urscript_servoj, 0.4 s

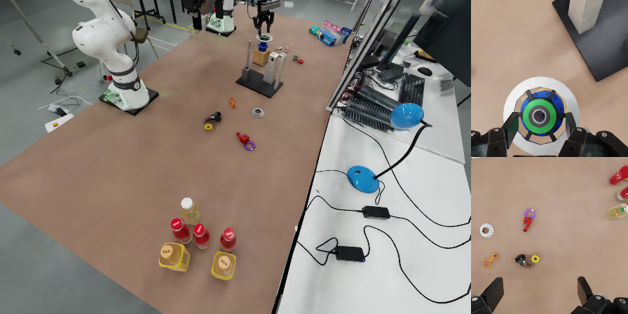R joints -2 -9 -3 -93 0 90 2, 517 -570 532, 7 -2 -100, -11 -99 1, 90. L joints -37 -5 1 -144 13 152 -12, 427 234 199, 24 -6 -97, -56 -82 -9, 61. Camera 834 -1081 767, -20 53 -83, 89 44 6
servoj([-0.0342, -0.1543, -0.0475, -1.6269, -0.0076, 1.5678, 0.0368]) # right
rq_move(2) # right
servoj([-0.6490, -0.0829, 0.0124, -2.5107, 0.2327, 2.6575, -0.2027]) # left
rq_move(84) # left

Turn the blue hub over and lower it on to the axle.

servoj([-0.6368, -0.1176, -0.1801, -2.4743, 0.6216, 2.4099, -0.9337]) # left
rq_move(74) # left
